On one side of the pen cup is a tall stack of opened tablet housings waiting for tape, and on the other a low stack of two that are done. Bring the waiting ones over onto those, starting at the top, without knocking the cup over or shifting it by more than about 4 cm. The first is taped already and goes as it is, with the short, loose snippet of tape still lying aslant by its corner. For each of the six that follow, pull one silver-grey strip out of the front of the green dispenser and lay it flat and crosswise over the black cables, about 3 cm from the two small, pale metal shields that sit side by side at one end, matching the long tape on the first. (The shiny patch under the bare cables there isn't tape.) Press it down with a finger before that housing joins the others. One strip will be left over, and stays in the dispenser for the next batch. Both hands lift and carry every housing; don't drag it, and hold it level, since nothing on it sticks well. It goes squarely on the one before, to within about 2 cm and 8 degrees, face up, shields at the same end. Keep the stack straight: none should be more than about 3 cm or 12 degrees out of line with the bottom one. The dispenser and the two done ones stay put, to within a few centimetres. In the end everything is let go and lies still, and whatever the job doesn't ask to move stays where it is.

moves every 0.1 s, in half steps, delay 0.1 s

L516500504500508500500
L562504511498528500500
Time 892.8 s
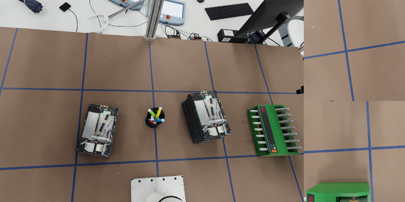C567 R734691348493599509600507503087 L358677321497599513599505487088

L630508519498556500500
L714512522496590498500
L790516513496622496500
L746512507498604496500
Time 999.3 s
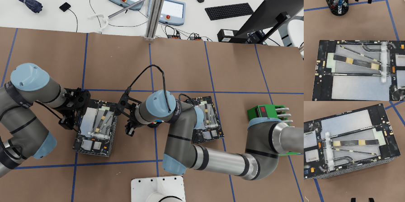C567 R507698298474596503535506594024 L458696305526597496487499401088

R536474504496516500500 L532456504
R532478504496514500500 L528462504
R532478504496514500500 L528462504
R532480504496514500500 L528464504
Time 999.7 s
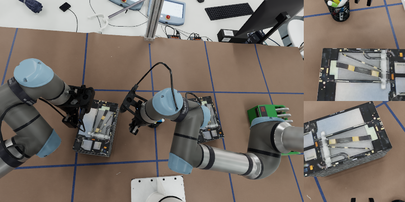C567 R511695299474596503541508591024 L462691305526597496487499401088

R532478504496516500500 L530462504
R532478504496516500500 L532462504
R532478504496516500500 L530462504
R532478504496516500500 L530464504
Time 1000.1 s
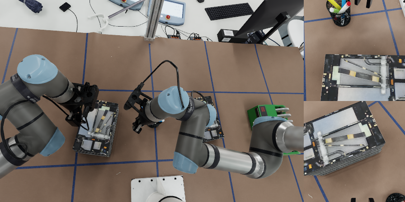C567 R515692299474596504547509588024 L466687305526597496487499401088

R530480504496514500500 L528466504
R524486504496510500500 L520472504
R522486504496510500500 L518474504
R520488502498508500500 L516476504
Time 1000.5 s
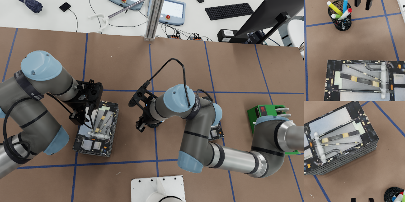C567 R518689300474597503552511585024 L470683306526597496487499401088

R520488502498508500500 L516476504
R520488502498508500500 L516478502
R518490502498508500500 L516478502
R518490502498508500500 L514480502
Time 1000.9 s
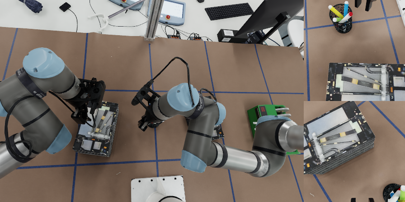C567 R520688300474597504554512583024 L471681306526597496487499401088

R516492502498508500500 L514482502
R514492502498506500500 L512484502
R514492502498506500500 L510484502
R512494502 L510486502
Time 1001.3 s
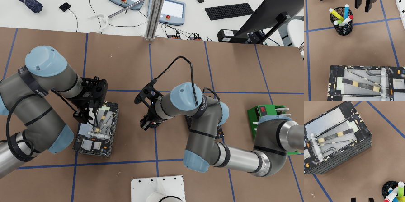C567 R522687300474597504557512581024 L473679307526597496487499401088

R512494502498506500500 L508486502
R510494502 L508488502
R510496502 L506488502
R508496500 L506490502
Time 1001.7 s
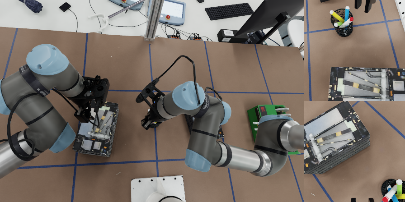C567 R523686300474596503558513580024 L474678307526597496487499401088

R508496500 L504490500
R508496500498504500500 L504490500
R508496500 L504490500
R508496502 L504492502
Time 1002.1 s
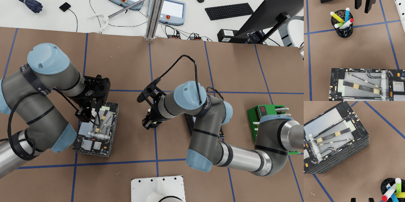C567 R524685300474596503559513579024 L475677307526597496487499401088

R506496502 L504492502
R506496502 L504492502
R506498500500504500500 L504492502
R508498500 L504490500
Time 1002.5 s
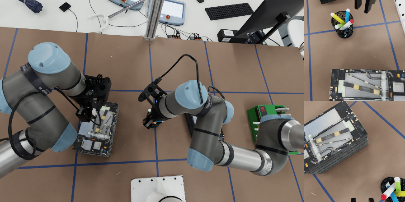C567 R525685301474596503560514579024 L476676307526597496487499401088

R508498500 L504490500
R506498500 L504492500
R504498500 L502494500
L502496500
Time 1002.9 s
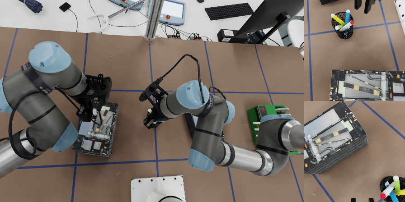C567 R525684301474596504561514578024 L476675307526597496487499401088

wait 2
R504504502498502500500
R514510508498508498500
R528522514496516498500
R548536525494524498500
R570550535492536496500
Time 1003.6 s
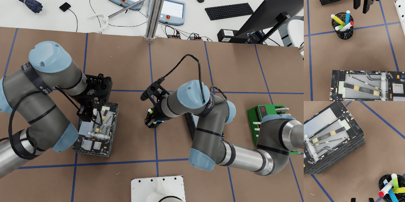C567 R527686302475597504564514576024 L477675307526597496487499401088

R592562543490546496500
R613574551488556494500
R635582557486566494500
R657588564484574494500
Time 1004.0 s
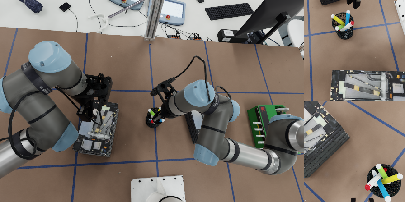C567 R540694307478597504579515560024 L477675307526597496487499401088

R677592566482582492500
R695592566482590492500
R711592562482596492500
R727588558484602492500
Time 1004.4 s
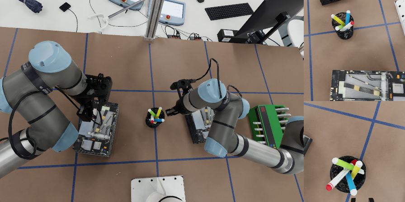C567 R558704314482598504593515533024 L477675307526597496487499401088

R739582553484606492500
R750574545484608492500
R692554532488584494500
R696546524490584494500
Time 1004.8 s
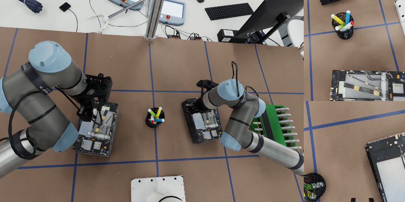C567 R587714321488599504599513489024 L477675307526597496487499401088

R700542518490588494500
R720538510490596494500
R736534505490604494500
R740528495490606494500
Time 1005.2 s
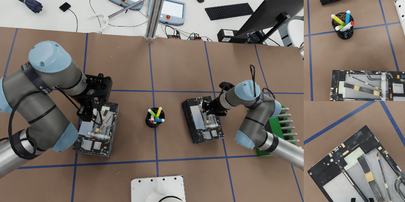C567 R611720324492600503588509453024 L477675307526597496487499401088

R736520485492606494500
R726514476492602494500
R712506470494598496500
R696502464494592496500
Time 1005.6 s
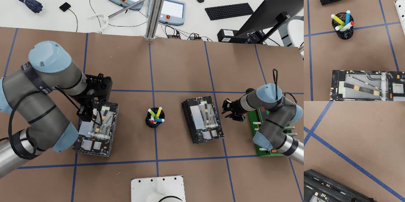C567 R640723323496600502559504420024 L477675307526597496487499401088

R678496462496586496500
R658494460496576496500
R636492461496568496500
R612492465498556498500
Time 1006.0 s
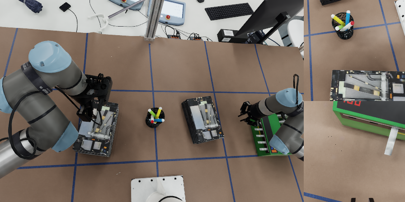C567 R663723318499600501526501404024 L477675307526597496487499401088

R588492471498544498500
R562494479498532500500
R538496486498520500500
R520498492500512500500
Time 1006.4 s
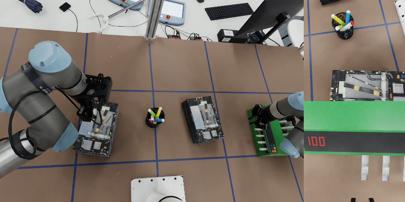C567 R675722315500600500505500400024 L477675307526597496487499401088

R510500496
hold
hold
hold
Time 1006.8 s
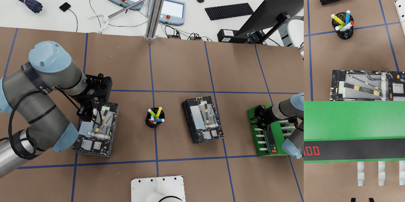C567 R677722314500600500502500400024 L477675307526597496487499401088

hold
hold
R508506500
R518514500
R522516500
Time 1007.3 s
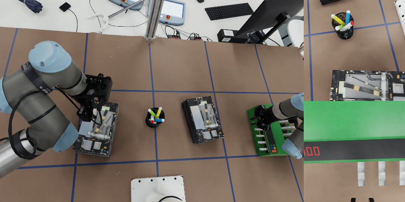C567 R677722314500600501502501400024 L477675307526597496487499401088

R530520500
R536522500
R532518500
R536518500
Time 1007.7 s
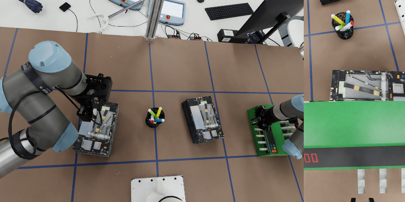C567 R680724314500600500502500400024 L477675307526597496487499401088

R538518500
R534514500
R530512500
R524508500
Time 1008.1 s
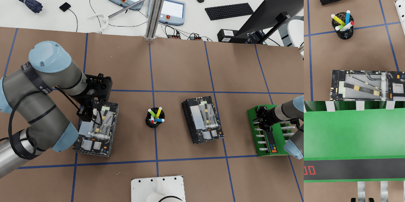C567 R683726314500600500503500400024 L477675307526597496487499401088

R518506500498500500475
R512504500498500500475
R508502500500500500475
R506502502
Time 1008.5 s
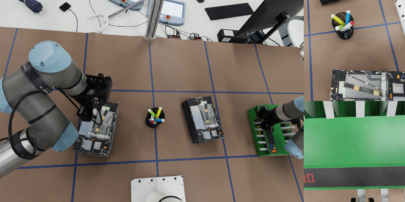C567 R685727314500600500503500400017 L477675307526597496487499401088

R492500502500502500490
R480500502500502500491
R468500500500502500491
R458500500500500500491
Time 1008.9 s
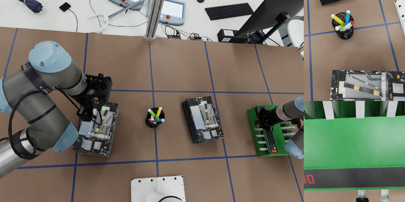C567 R685727314500600500502500400008 L477675307526597496487499401088

R450500499
R448500499
R446498499
R444498499
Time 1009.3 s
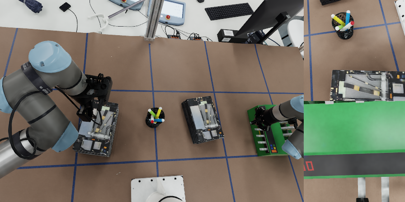C567 R680727314500600500502500400008 L477675307526597496487499401088

R444498499
R444498499
R448498497
R442484497
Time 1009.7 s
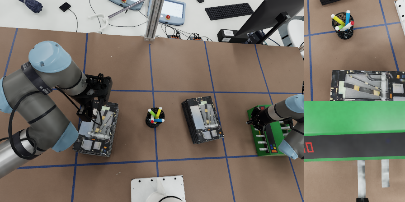C567 R674727314500600500502500400008 L477675307526597496487499401088

R434470497
R426458497500484500491
R422450497500466500491
R438458497500422500491
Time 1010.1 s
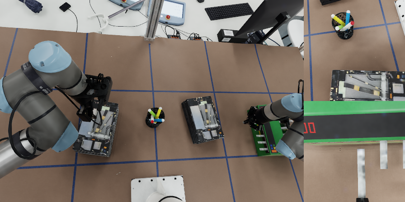C567 R667724314500600500504500400008 L477675307526597496487499401088

R456470498500382500491
R472482498500350500491
R484490498500328500491
R490494498500318500491
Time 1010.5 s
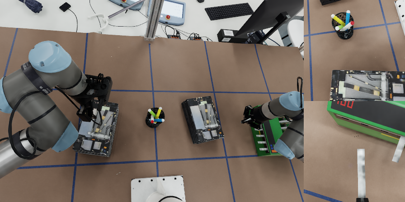C567 R662720314500600500545500410008 L477675307526597496487499401088

R492496500500312500491
R494498500500308500491
R494498500500302500491
R494498500500298500491
